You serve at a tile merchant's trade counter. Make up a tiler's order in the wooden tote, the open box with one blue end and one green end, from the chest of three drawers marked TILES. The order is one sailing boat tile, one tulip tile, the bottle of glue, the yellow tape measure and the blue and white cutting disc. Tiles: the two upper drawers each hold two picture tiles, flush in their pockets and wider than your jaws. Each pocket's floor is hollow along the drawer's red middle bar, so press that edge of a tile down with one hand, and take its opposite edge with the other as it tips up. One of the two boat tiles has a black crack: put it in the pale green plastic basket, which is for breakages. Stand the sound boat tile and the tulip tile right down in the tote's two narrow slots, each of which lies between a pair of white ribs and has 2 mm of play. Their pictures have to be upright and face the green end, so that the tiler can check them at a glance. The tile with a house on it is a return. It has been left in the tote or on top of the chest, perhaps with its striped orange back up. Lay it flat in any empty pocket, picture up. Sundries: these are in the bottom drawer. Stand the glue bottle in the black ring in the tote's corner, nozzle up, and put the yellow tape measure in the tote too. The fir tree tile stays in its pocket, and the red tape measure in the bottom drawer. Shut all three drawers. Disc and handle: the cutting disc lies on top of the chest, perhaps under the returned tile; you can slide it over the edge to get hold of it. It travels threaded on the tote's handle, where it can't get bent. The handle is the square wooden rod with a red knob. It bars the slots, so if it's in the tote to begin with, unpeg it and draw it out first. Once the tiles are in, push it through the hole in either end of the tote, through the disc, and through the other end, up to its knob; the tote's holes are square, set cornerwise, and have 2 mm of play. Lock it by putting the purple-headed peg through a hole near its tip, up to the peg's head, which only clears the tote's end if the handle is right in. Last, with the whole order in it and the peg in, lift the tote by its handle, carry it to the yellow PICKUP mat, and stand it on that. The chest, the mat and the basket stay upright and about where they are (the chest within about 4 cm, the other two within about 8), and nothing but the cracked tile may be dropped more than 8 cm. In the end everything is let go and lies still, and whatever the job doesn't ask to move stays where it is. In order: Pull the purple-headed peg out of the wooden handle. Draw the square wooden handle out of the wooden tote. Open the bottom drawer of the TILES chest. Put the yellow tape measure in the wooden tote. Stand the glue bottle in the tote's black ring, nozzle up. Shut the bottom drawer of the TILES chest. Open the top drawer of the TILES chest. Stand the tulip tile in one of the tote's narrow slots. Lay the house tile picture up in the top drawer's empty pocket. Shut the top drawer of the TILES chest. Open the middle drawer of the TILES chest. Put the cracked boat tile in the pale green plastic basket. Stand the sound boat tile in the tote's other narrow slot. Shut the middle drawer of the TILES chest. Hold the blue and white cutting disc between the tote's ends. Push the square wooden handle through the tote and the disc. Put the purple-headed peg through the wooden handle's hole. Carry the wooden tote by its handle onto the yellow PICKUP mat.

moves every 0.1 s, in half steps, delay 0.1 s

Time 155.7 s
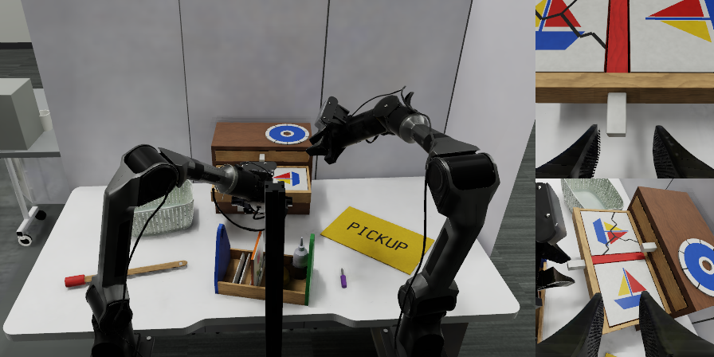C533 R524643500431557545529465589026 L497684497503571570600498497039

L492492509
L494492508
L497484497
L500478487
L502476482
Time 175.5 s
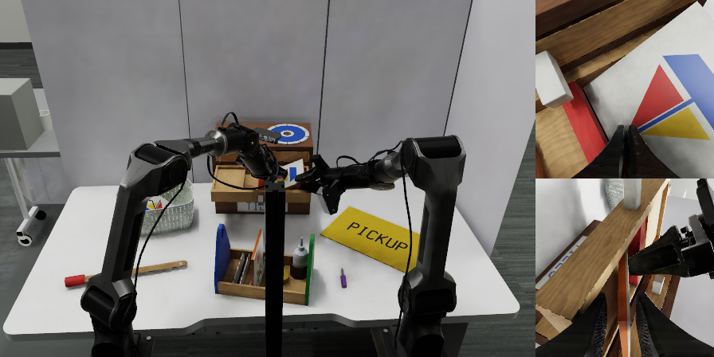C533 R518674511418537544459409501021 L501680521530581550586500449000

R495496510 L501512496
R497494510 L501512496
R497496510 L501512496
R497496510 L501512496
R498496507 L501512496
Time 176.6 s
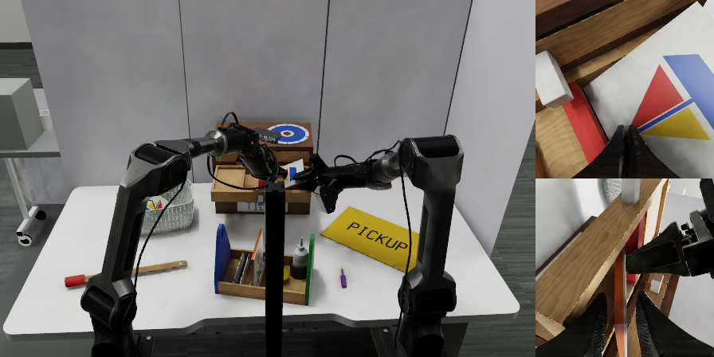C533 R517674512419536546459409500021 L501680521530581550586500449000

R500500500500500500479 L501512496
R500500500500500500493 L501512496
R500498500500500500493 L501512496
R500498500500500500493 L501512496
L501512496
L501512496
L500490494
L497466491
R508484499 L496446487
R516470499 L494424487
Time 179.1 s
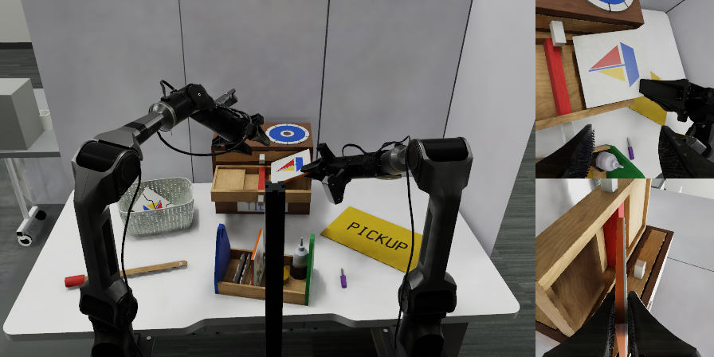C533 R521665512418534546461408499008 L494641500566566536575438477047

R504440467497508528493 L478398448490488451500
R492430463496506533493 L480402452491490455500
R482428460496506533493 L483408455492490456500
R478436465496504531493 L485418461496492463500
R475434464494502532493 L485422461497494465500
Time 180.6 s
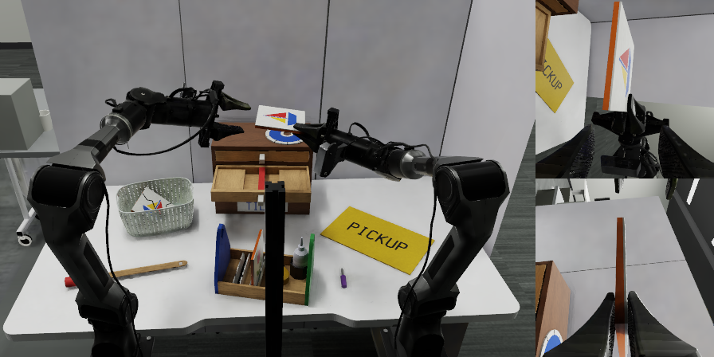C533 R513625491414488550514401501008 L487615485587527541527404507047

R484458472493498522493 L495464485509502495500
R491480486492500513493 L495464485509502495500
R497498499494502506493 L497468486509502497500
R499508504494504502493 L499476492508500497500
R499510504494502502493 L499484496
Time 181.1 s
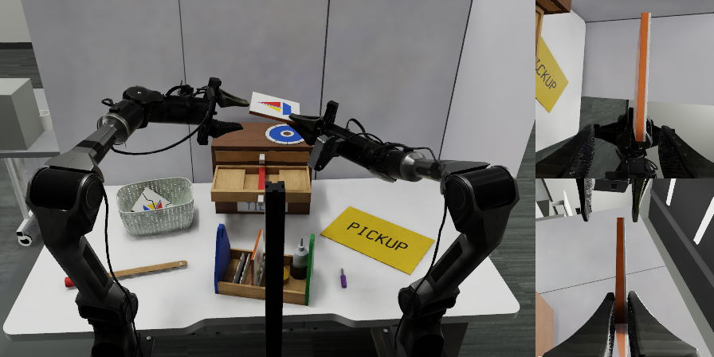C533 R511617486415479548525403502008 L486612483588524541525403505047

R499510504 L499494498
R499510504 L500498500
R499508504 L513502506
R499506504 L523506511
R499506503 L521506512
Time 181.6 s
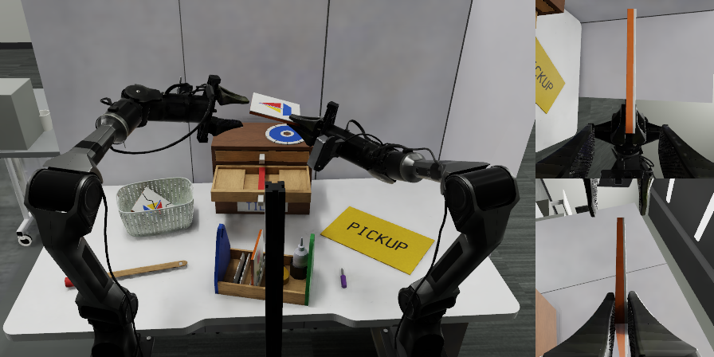C533 R511617487415479549526404504008 L487610482588523541524403502047

R499506503 L521512518
R499504503 L520516523
L522516522
L515516520
L515516518
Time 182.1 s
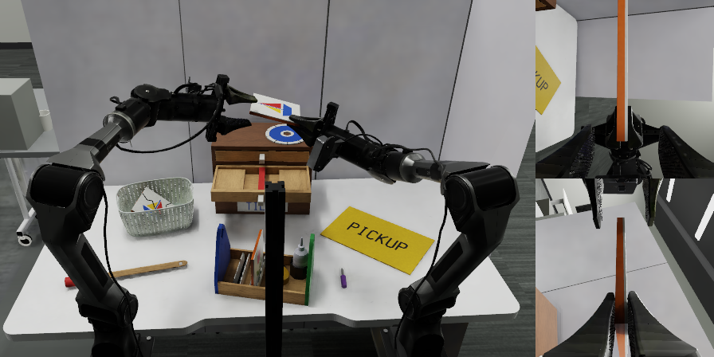C533 R511618487415479549526404504008 L491611484589522540523403502047

L515516518
L517516518
L517516520
L514516516
L509514514
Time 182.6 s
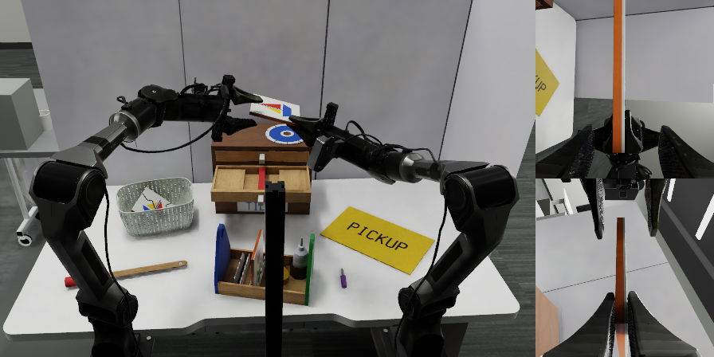C533 R511618487415479549526404504008 L494611485589522540523403502047

L504514513
L502512512
L502514512
L502514512
L501512510
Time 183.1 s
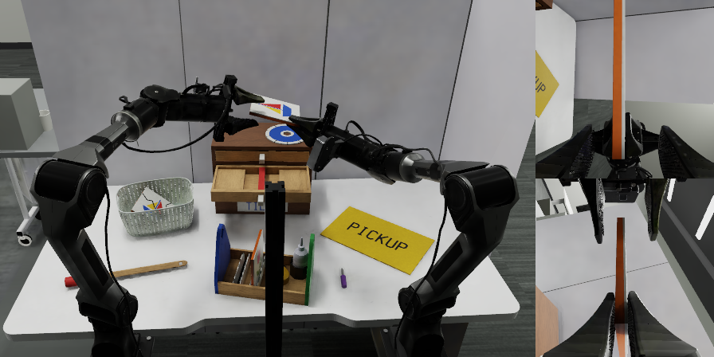C533 R511618487415479549526404504008 L494612486589522541523403502047

L502508506
L501504502
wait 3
L501498502
L499498504501500502500
L499498504
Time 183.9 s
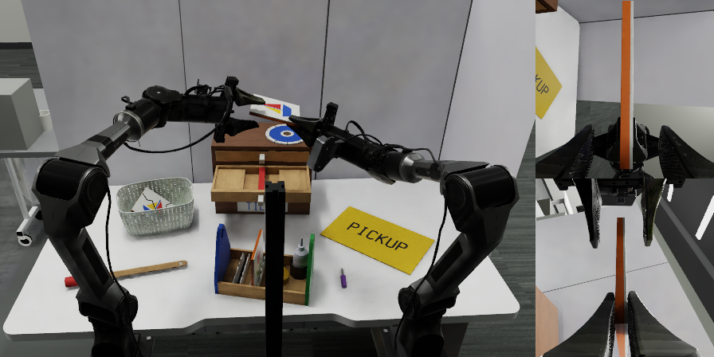C533 R511618487415479549526404504008 L495613487588523542524403503047

hold
L500500500500500500460
L499500498500500500460
L500500500500500500467
L500500500500500500486
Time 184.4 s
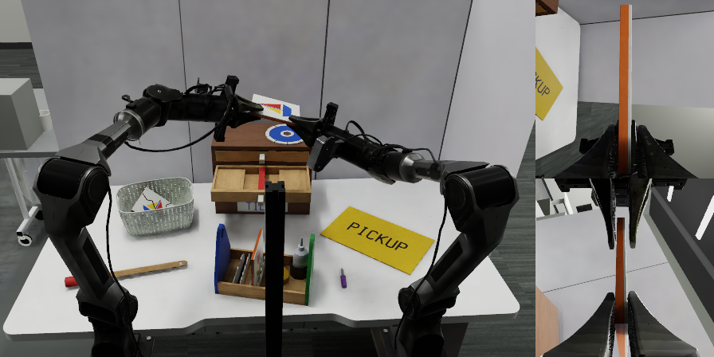C533 R511618487415479549526404504008 L495613487588524542525403503011

L499498498500500500493
L499498498500500500493
L499500498500500500493
L499498498
L500500500
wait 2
R500500500500500500523
R500500500500500500523
R500502500500500500516
hold
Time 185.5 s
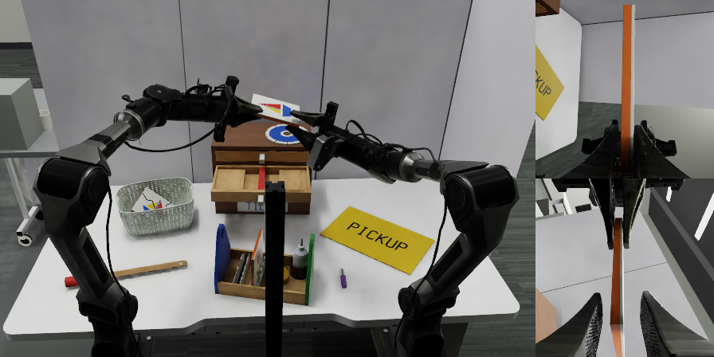C533 R511617487416479549526404504029 L495613488587524542525403503008

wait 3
R521508487
R540514476499502498500
R554516467
R559516461
R531536462485496494500 L482506485501508515493
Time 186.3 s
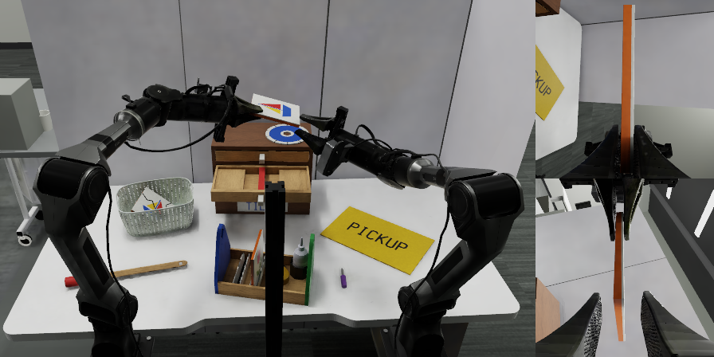C533 R517619484416479551526404504029 L495613488587524542526403503008

R503558465470492491500 L464514470501514529493
R485574469456492489500 L449526462499516540493
R483582474451494487500 L444534458497514547493
R483586474451496487500 L446540459496508550493
R485586474451496487500 L451544462496504550493
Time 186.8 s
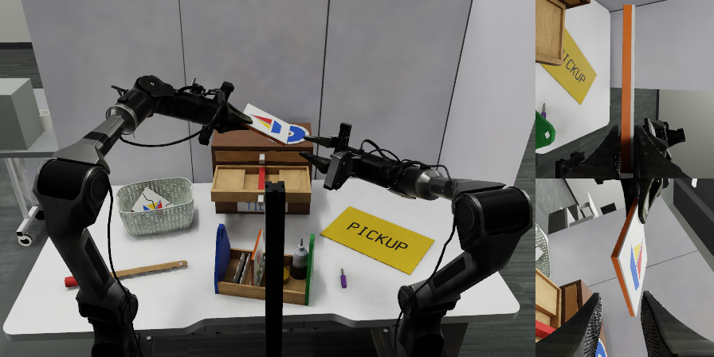C533 R518630478413494549521406526029 L488619482584544533546411502008

R483586470451498485500 L461552465498502549493
R483586470451498485500 L471556463500502551493
R485586467451500485500 L483556463504502549493
R486586465451500487500 L492556463508502548493
R487586462451500485500 L495560461510504547493
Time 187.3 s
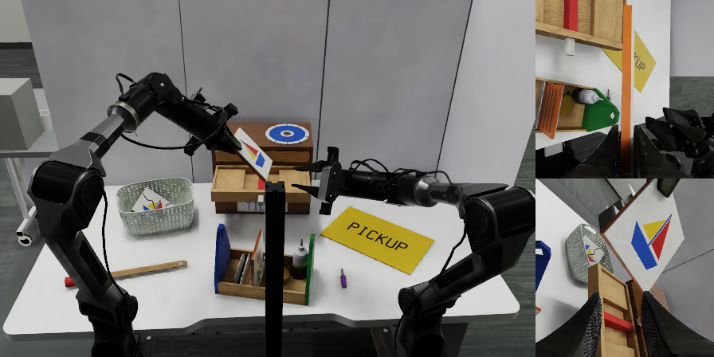C533 R513647471412518544512419557029 L483630474565571529574432500008

R489586461452502484500 L496562463510504547493
R489588461452502484500 L492566471512502549493
R489590461450502483500 L487566475512502549493
R489586461452502483500 L484574484514498546493
R490582459454502484500 L482582491513496544493
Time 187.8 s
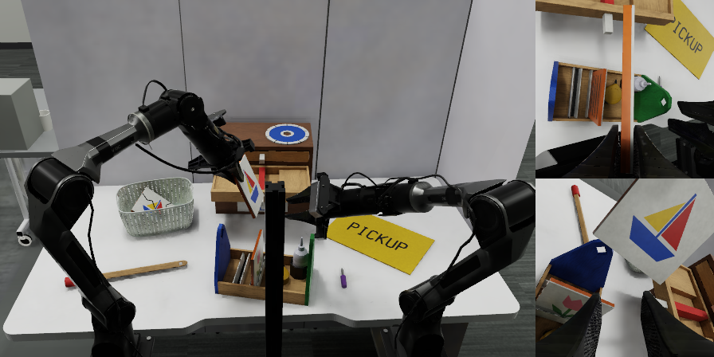C533 R509662462414538534506442581029 L484644465540587529592461492008

R496564470468504486500 L483566499512496534493
R501540485482504489500 L487566506513496527493
R503522497494504494500 L492570509517498524493
R505514503498502494500 L495578510517498524493
R505512503 L497584510516502522493
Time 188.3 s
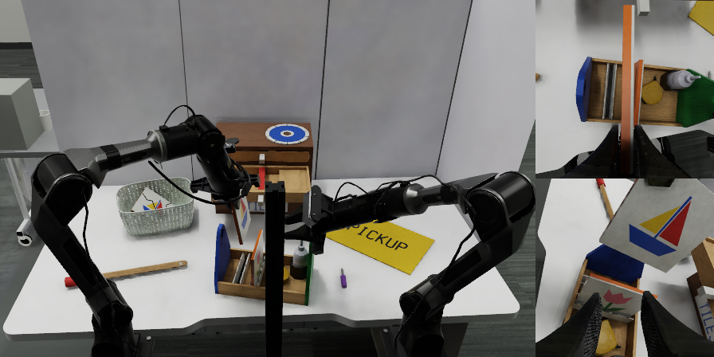C533 R508670457416548527504456590029 L482660462519592534598483490008

R505512503 L499580509517504518493
R505510503 L502572506517506513493
R505508503 L502554506514506510493
R504506501 L503544508513504506493
R502506499 L503536508510504505493
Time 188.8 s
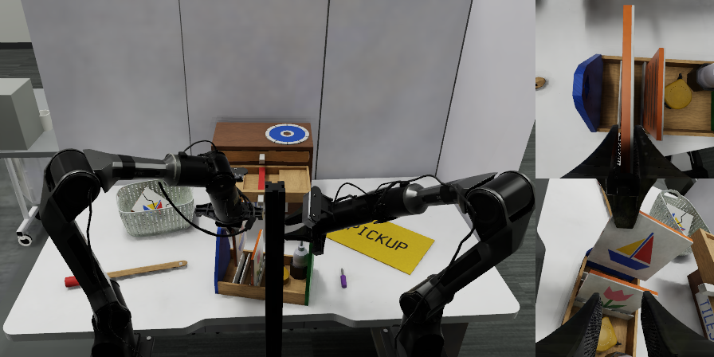C533 R508671457417549527503456590029 L481675461510591540599495486008

L501534508508502504493
L500528506508502504493
L500524506507502502493
L500520506505504503493
L500518506505504503493
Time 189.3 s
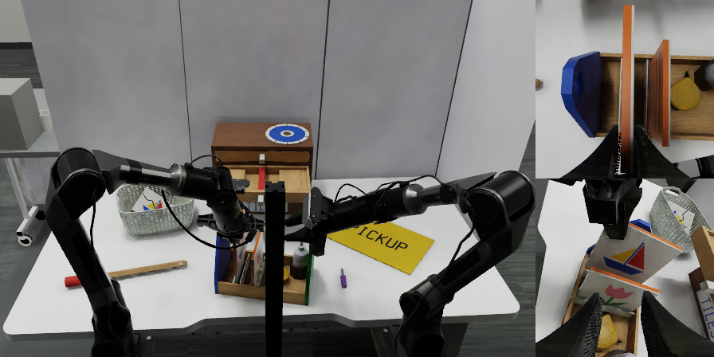C533 R509672457418550527503456590029 L482682461509590543599497484008

L500518506505502503493
L500518506505502503493
L498514507505502503493
L498508507
L498502507
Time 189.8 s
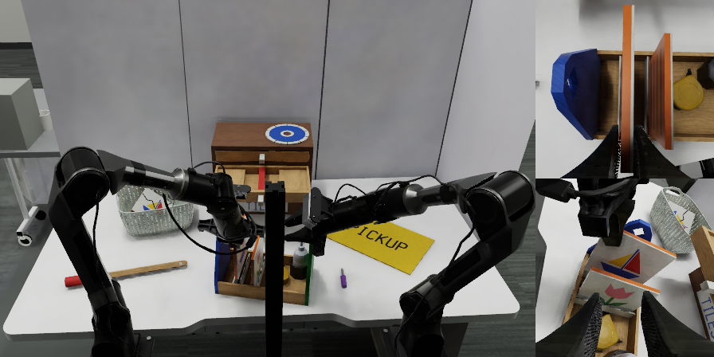C533 R509672457418550527503456590029 L482685460509590543599498483008

L498502507
L498502507
L497502505
hold
hold
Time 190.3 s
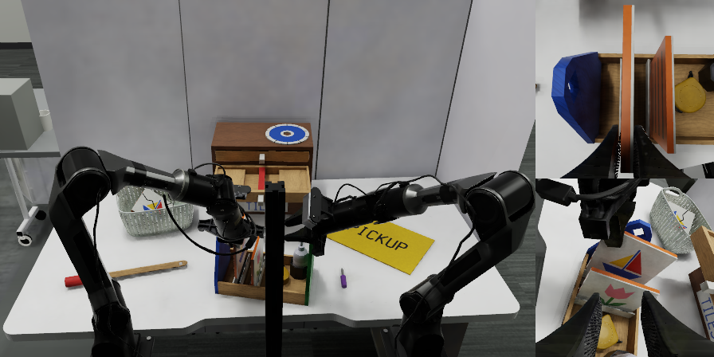C533 R509672457418550527503456590029 L482685461509589544598499483008

hold
hold
L501506502
L499510503
L499516503
L499516503
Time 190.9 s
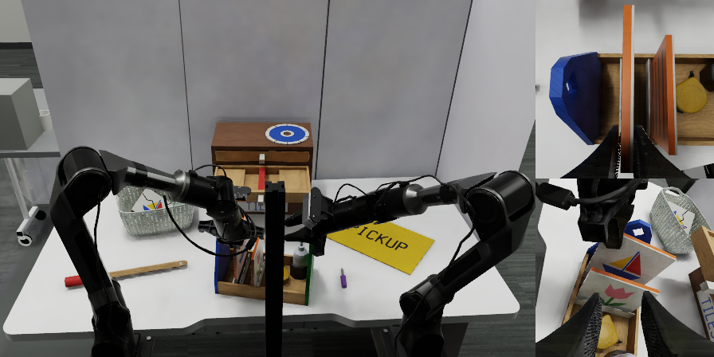C533 R509672457418550527503456590029 L482686461509589545598499482008

L499518503
L499512503
L497512503
L497514503
L497516503
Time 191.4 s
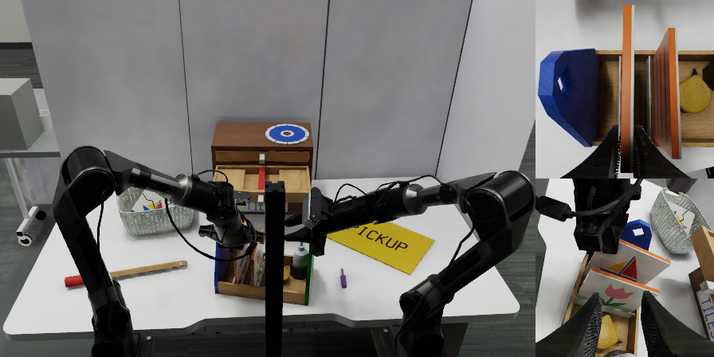C533 R509672457418550527503456590029 L482689461509589545598499482008

L497512503
L497512503
L499514503
L499518503
L499514503
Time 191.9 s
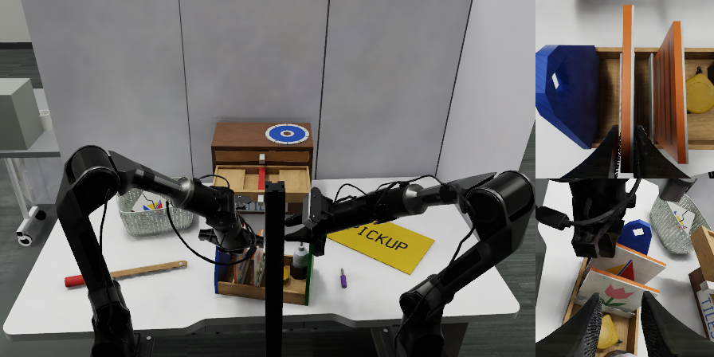C533 R509672457418550527503456590029 L482692461509589545598500482008

L499512503
L499514504
L499516504
L499512503
L499512503
